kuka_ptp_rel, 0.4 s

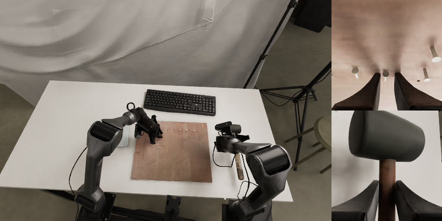R joints 28 101 -37 -76 41 78, 327 -326 73, 46 -50 -73, -1 -83 56, 19. L joints -15 123 -74 -45 44 -81, 355 59 25, 0 -47 -88, 100 4 -2, 16. Camera -104 15 946, 56 2 -83, 5 -100 1

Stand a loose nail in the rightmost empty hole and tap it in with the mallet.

R: PTP_REL {A1 -4.70, A2 -7.00, A3 2.73, A4 0.45, A5 -14.39, A6 3.18}
R: GRIP(0.0)
L: PTP_REL {A1 0.23, A2 -0.76, A3 1.18, A4 -1.05, A5 -0.62, A6 1.19}
L: GRIP(0.0)
